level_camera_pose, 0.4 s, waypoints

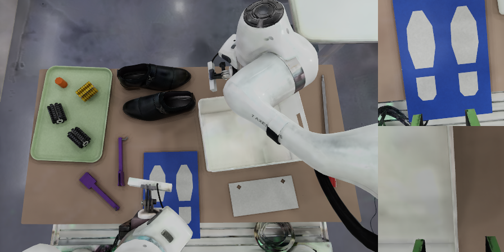R 192 679 277, 18 98 -3, -13 5 99, 56. L -73 593 -88, 0 98 17, 100 0 2, 37. Camera 847, 0 97 23, 100 0 0
R548670319518598497487505599056 L482648228500598517600500502037

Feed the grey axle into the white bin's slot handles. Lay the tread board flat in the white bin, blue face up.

R547664319518598497499504600056 L483649229497598519600503501038
